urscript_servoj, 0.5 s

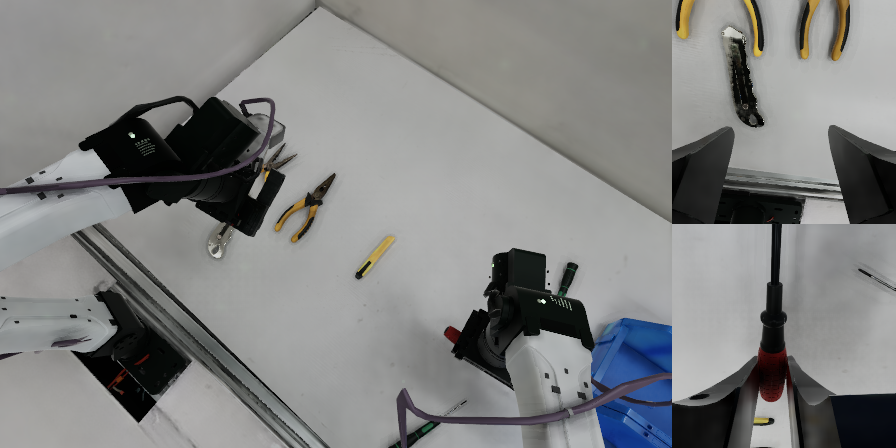R joints 26 115 90 -68 9 110, 341 -130 57, 3 -16 -99, -99 -11 -1, 22. L joints -10 75 63 -55 -8 -16, 268 275 138, 40 7 -91, 15 -99 -1, 78. Camera 155 -24 759, 28 24 -93, 63 -77 -1
servoj([0.4590, 2.0087, 1.5778, -1.1927, 0.1633, 1.9240]) # right
rq_move(191) # right
servoj([-0.1757, 1.3077, 1.0929, -0.9658, -0.1397, -0.2760]) # left
rq_move(31) # left

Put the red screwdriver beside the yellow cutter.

servoj([0.5257, 2.0760, 1.7048, -1.2017, 0.1710, 1.5814]) # right
rq_move(255) # right
rq_move(33) # left
